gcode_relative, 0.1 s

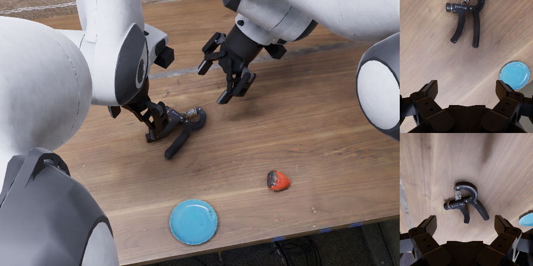R 625 -51 111, -15 56 -81, -96 -29 -2, 85. L 506 123 187, -1 0 -100, -69 -72 1, 85. Camera 19 95 893, 53 -10 -84, -19 -98 0

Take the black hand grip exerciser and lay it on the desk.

T1 G91 G1 X0.0 Y0.0 Z0.0 A0.0 B0.0 C0.0 S84.5
T2 G91 G1 X0.0 Y0.0 Z0.0 A0.0 B0.0 C0.0 S85.0
